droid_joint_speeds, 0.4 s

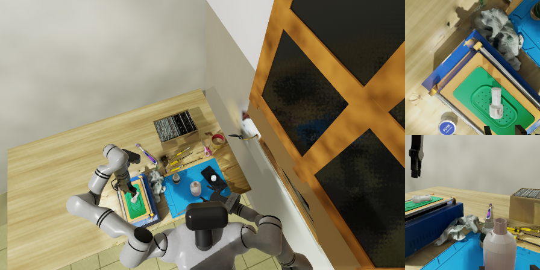R joints -30 102 -123 -122 -101 -33 110, 248 -30 102, 56 74 -36, 80 -60 -1, 64. L joints -50 -56 97 90 86 127 -196, 251 337 214, -18 9 -98, -45 -90 -1, 38. Camera -86 3 1334, 48 -3 -88, -8 -100 -1

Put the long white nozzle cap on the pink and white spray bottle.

[0.01, 0.00, 0.01, 0.00, -0.02, 0.00, 0.02, 0.00, 0.03, -0.08, 0.05, 0.00, 0.08, -0.08, 0.02, 0.41]
